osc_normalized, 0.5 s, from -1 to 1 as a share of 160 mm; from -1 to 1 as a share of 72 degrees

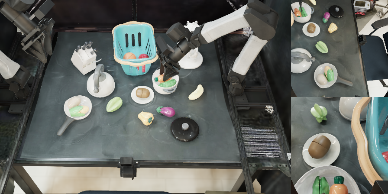R 59 -149 50, -26 69 -67, 96 28 -8, 39. L -78 271 310, -26 -64 -73, -96 10 25, 52. Camera -828 -54 1036, 62 -1 -79, -2 -100 0

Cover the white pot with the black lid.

[0.008, -0.055, 0.388, -0.006, 0.001, 0.000, -0.07, 0.000, 0.000, 0.000, 0.000, 0.000, 0.000, -0.41]
